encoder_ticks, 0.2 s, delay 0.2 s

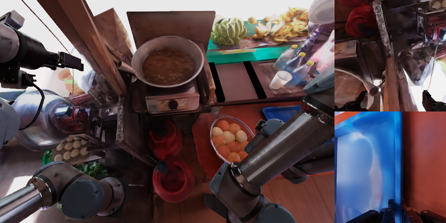R joints 50 -49 145 -217 -109 -62, 386 -558 26, 19 -56 -80, -25 76 -60, 11. L joints 73 -127 111 -103 -81 -15, 374 371 513, 49 1 -87, -1 100 1, 87. Camera 73 2 843, 45 9 -89, 11 -99 -5
2620,1485,3695,-424,812,1338,11,2874,606,3315,881,1128,1880,87

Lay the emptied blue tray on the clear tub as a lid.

2619,1331,3711,-287,812,1336,0,2874,606,3315,881,1128,1880,88
